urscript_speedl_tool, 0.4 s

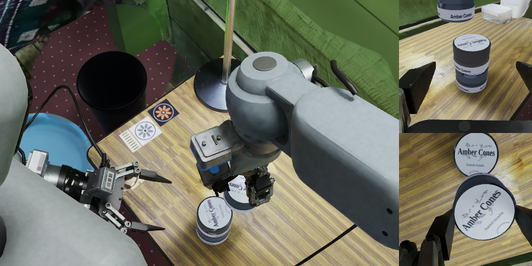R 77 789 294, 0 100 0, -40 0 92, 60. L -60 839 279, 96 27 -10, -10 -1 -99, 85. Camera 960, 0 89 45, 100 0 0

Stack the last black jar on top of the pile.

speedl(in_tool([0.073, -0.002, 0.019, 0.00, 0.01, -0.03]), a=5) # right
rq_move(129) # right
speedl(in_tool([-0.001, 0.000, 0.000, 0.00, 0.00, 0.00]), a=5) # left
rq_move(39) # left
